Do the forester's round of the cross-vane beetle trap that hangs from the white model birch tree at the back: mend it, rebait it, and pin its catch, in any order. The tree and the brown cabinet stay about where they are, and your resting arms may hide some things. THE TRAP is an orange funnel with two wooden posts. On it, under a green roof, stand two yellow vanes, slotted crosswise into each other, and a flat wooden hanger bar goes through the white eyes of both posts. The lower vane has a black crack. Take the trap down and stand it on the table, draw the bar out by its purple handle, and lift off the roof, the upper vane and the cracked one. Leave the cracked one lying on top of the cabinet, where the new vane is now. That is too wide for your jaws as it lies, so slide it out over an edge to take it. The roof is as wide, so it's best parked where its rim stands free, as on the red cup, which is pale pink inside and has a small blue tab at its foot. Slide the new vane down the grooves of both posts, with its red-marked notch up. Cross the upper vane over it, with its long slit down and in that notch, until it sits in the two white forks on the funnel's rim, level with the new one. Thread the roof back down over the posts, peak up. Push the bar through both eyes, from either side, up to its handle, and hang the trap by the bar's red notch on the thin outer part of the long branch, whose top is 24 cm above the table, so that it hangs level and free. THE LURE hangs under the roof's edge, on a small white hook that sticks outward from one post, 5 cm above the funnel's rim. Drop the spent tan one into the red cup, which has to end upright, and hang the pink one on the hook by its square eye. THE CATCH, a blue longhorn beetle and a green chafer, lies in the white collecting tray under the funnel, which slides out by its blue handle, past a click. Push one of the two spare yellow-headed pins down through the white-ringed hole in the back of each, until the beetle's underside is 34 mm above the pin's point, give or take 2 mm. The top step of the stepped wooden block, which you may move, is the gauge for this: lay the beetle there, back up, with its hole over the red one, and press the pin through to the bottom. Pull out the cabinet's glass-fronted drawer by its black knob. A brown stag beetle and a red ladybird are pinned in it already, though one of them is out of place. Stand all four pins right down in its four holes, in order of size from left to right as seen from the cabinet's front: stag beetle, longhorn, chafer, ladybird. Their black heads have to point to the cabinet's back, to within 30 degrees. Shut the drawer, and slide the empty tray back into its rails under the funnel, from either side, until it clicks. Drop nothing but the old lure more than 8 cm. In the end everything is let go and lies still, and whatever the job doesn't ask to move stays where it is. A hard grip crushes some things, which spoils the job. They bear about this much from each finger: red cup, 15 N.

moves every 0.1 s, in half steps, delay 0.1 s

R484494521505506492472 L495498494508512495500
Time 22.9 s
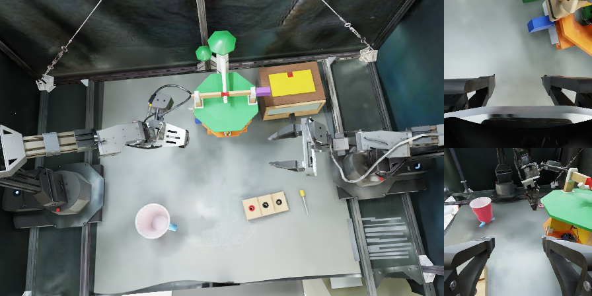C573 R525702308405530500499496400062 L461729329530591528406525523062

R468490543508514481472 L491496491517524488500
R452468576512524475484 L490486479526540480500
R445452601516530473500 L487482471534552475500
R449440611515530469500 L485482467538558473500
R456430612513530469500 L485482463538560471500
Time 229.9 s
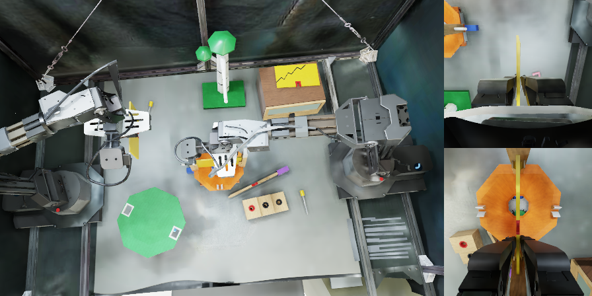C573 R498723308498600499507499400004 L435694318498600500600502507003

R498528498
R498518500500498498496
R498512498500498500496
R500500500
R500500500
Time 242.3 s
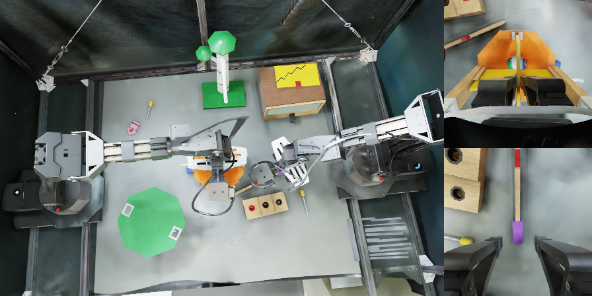C573 R544744306495600501544503410041 L491719303497600497600503507003

R508512501499502494500 L499522506
R508512501499502494500 L499522506
R508512501499502494500 L501524506
R508512501501502494500 L499526506
R508512501501502494500 L498528504
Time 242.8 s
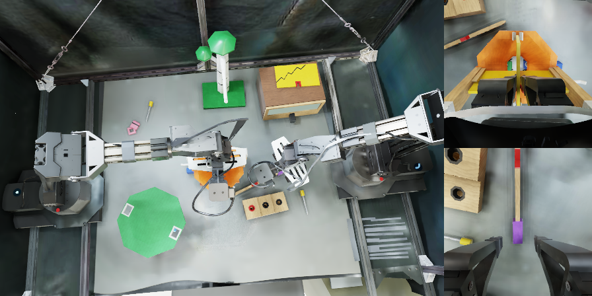C573 R544745306496600501543503410041 L491721303498600497600502507003

R504508500 L496532504
R506508499 L496530504499498506497
R506508499 L499530506
R506508499 L501530506500498504497
R506508499 L500530504
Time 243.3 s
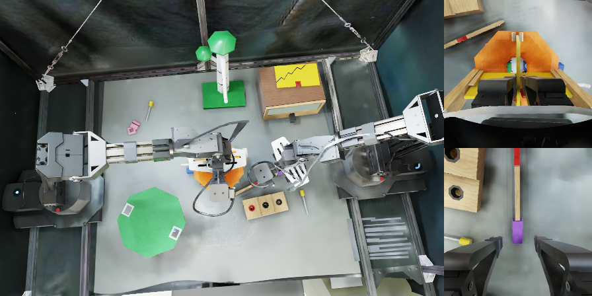C573 R544745306496600501543503410041 L491724303497600497600503507003

R506508499 L500522502500498502497
R506508499 L500514500
R504504500 L498514500
L498514500
L498514502
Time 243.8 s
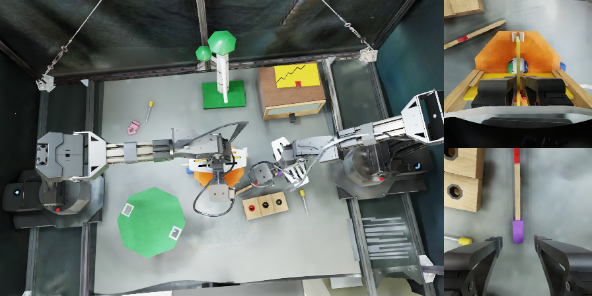C573 R545746306497600501543502410041 L492724303498600498600502507004

L498514502
L498514502
L498514502
L498514502
L498514504
L498514502
L498514500
L498514500
L498514500498500502527
L498514500498500502527
L498510502498498502519
L498506502
L498508502
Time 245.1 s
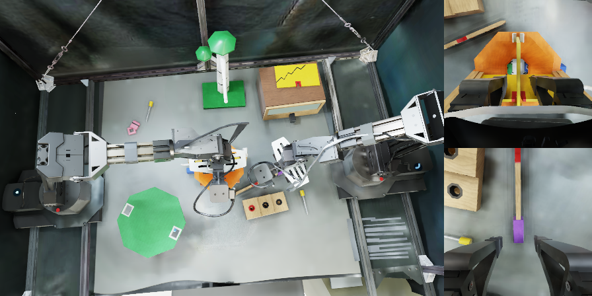C573 R545746306498600502543502410041 L492725302498600497600502507029

L498508502
L500508502
L498508502
L498508502
L498508502
L500506500
L500484502
L498458502
L498442518496494498500
L497432534494488497500
L486426565485476493500
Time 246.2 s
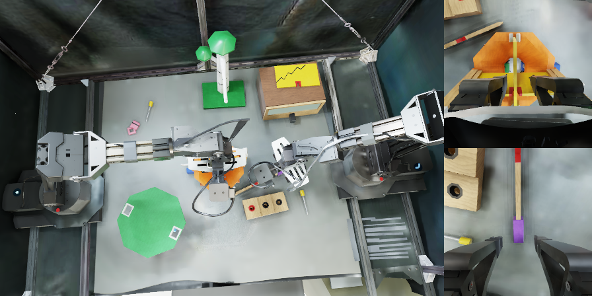C573 R545746306498600502543502410041 L490719303495600495599505509029

L474422589479466492500
L443432587468458499500
L416444574460454505500
L398470529451456516500
L387496492444458523500
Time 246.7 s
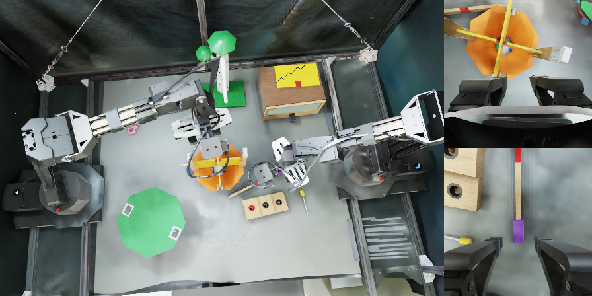C573 R545746306498600502543502410041 L479709318498596474593512534029

L388514458440462529500
L392518439439462533500
L402520432439462535500
L410520432439460535500
L427518442441458535500
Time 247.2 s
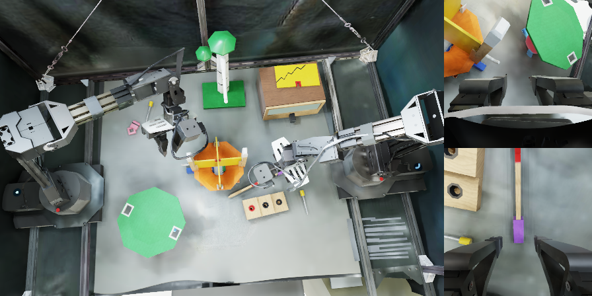C573 R545746306498600502543502410041 L456712308491574433572552547029

L438514453443454535500
L451516466443452535500
L460520477443450533500
L462522479441452533500
L462520477441452533500
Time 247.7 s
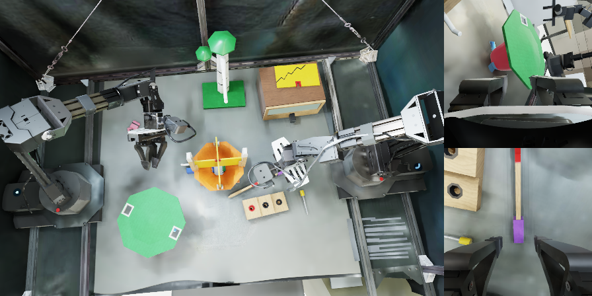C573 R545746306498600502543502410041 L443717299507535407533588535029

L463514469443456533500
L463508465444458531500
L471508464452464526500
L477506468458470522500
L488514473471480513500
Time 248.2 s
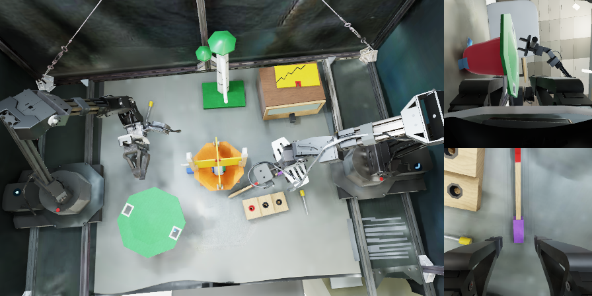C573 R545746306498600502543502410041 L436719292531505405505600507029

L494524476479488508500
L498532482488492503500
L501534484492496503500
L501522488
L499510490
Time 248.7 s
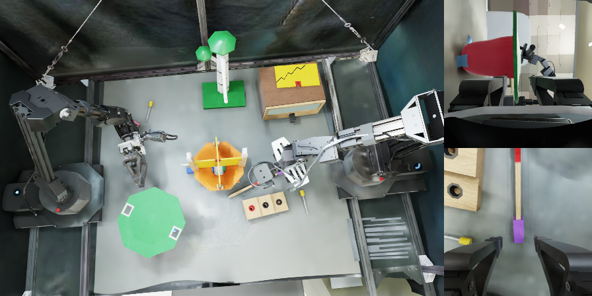C573 R545746306498600502543502410041 L436725290536500407501600500029

L497502490
L495500492
L495500494
L496498496
L497498494
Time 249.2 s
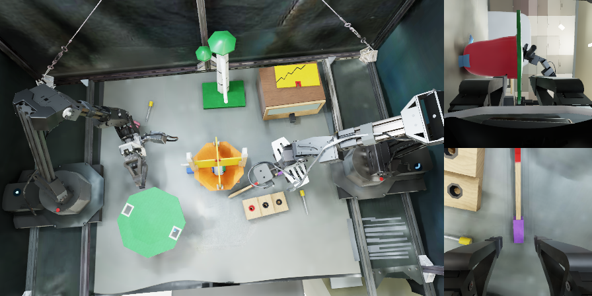C573 R545746306498600501543502410041 L436726289536499407501600499029

L498498496
L496498496
L498498496
L498498496
L498498496
L498500496
L498498496
L498500496
hold
hold
L498498496
L498498496
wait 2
L499498494
L501498488
L503498486
L503498486498500498500
L505498486
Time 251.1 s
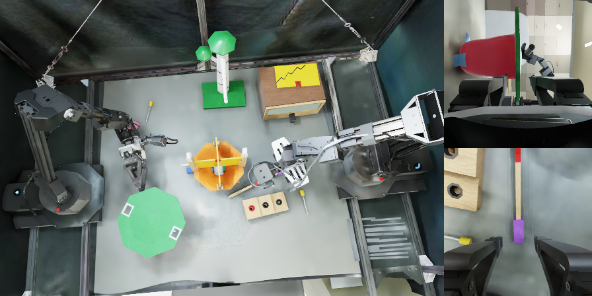C573 R545746306498600501543502410041 L436725287536497407501600497029

L503498488
L503500486
L505500486
L505498488
L505500488
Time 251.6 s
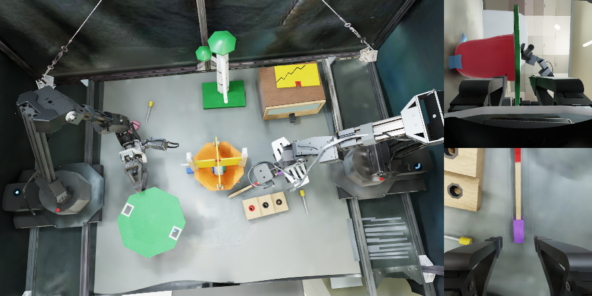C573 R545746306498600501543502410041 L437725283536496407502600496029

L505500486
L505500488
L503500494
hold
hold
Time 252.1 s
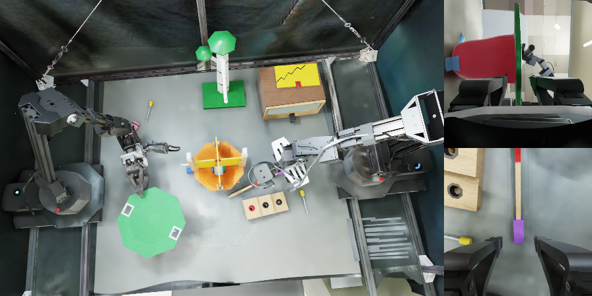C573 R545746306498600501543502410041 L438725281536496407502600496029

hold
hold
hold
hold
hold
L500500500500500500471
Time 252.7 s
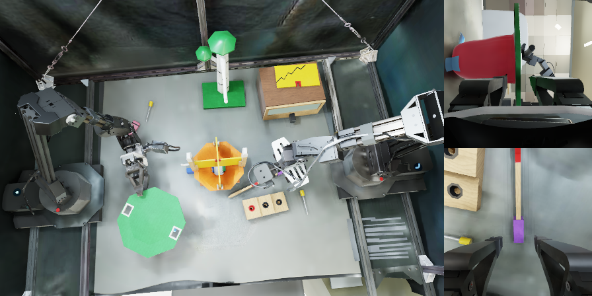C573 R545746306498600501543502410041 L438725281536496407502600497029

L500500500500500500471
L500498500500500500484
L500500500500500500495
L500500500500500500495
L500500500500500500495
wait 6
L500480500
L500462500
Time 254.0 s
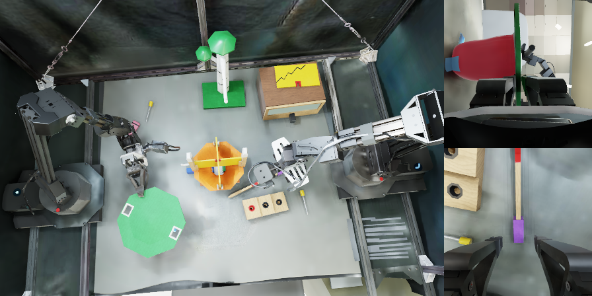C573 R545746306498600502543502410041 L438725281536497407502600497006

L510446505
L519442512498498500495
L540428527500494500495
L560414541502490498495
L570400548502484496495
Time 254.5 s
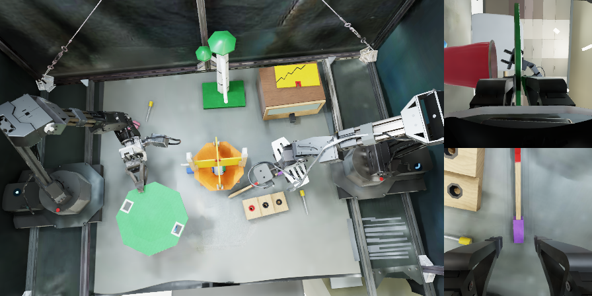C573 R545746306498600502543502410041 L442712284539497408500600496006

L571392552501480494495
L572406566501474494495
L575420580501470494495
L572446586502470496495
L566464587502470496495
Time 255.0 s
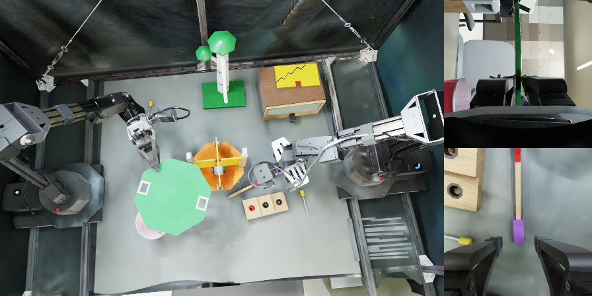C573 R545746306498600502543502410041 L458693298556497417501600496005

L561478583502472496495
L545486560502482498495
L547488558502482498495
L556488561502478498495
L558488563502478498495
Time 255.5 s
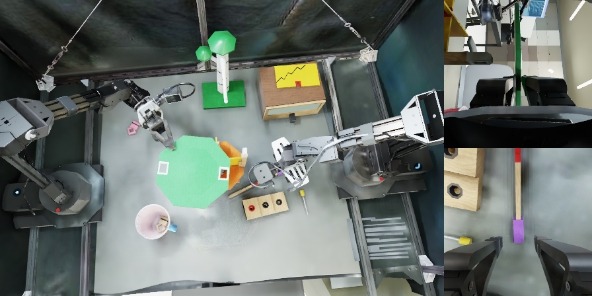C573 R545746306498600502543502410041 L468691310568497426502600497005

L553488558500480498495
L546490548500482498495
L539490539500486498495
L528500528502490498495
L522506520502494498495
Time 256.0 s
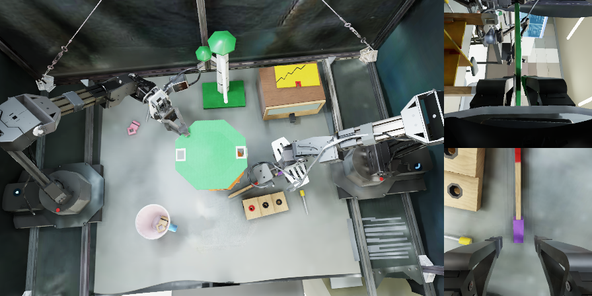C573 R545746306498600502543502410041 L475691317575497434501600497005

L516508517
L513508513
L511508511
L511508511502496496495
L509508509
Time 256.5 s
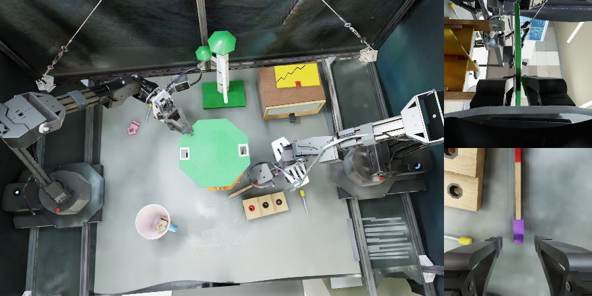C573 R545746306498600502543502410041 L477694319576498435501600498005

L507504507
L506502503
L506500505
L506498503
L505498506
L505496506
L506496505
L505498506
L506496505
L506498503
L506498503
L505498506
L505498506
L506496505
L506496503
L505496506
L505496506
L505498506
L505496506
L506498503
L505500506
L506498503
L505498506
L505498506
L505496506
L506504505
L506510505
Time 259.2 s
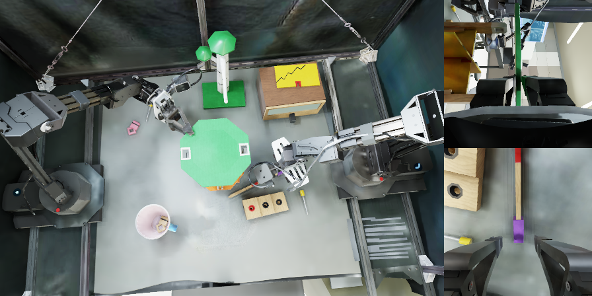C573 R545746306498600501543502410041 L477696319577497436502600498005

L508514503
L508514503
L508508501
L506502501
L506498503
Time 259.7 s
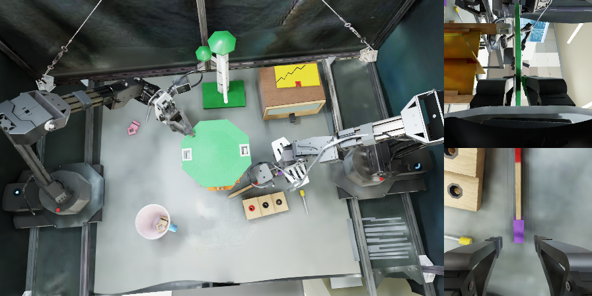C573 R545746306498600501543502410041 L478698319577497436502600498005

L506500501
L506500501
L506500501
L506498501
L506498503
L506498503
L504496504
L504494502
L504496502
L504496502
L502496504
L502496504
L502496504
L502494504
L502496504
L502496504
L502496504
L502496504
L502494504
L502496504
L502496504
L502496504
L505500506
L505506508502498498495
L505510508
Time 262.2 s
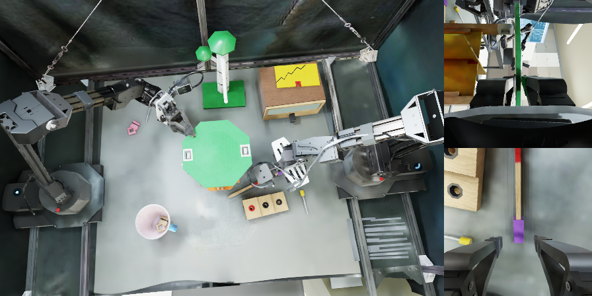C573 R545746306498600501543502410041 L478699319577497436502600498005

L503508506
L502510504
L502508504
L500512504
L500514504
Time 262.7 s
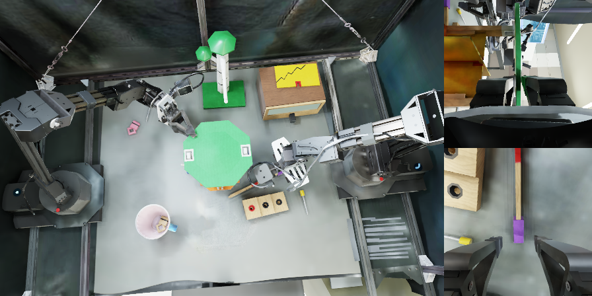C573 R545746306498600501543502410041 L479701320577497437503600498005

L500514502
L500514500
L500516502
L500516502
L498516502
